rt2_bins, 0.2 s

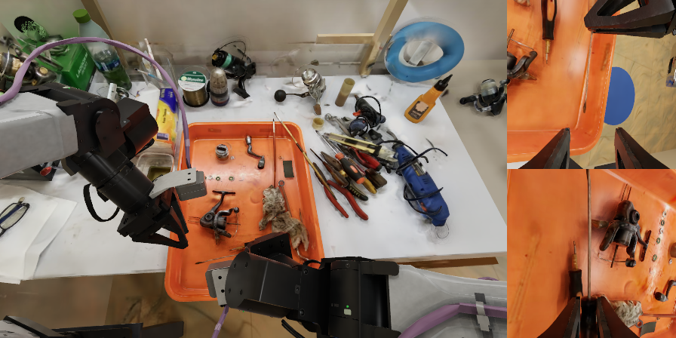R 139 -2 88, 46 36 -81, 83 15 54, 11. L 166 116 139, -45 -53 -72, -78 -15 60, 30. Camera 55 13 567, 47 -5 -88, -6 -100 3

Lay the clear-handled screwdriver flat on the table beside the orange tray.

0 130 133 129 128 121 131 255 128 128 128 128 128 128 169
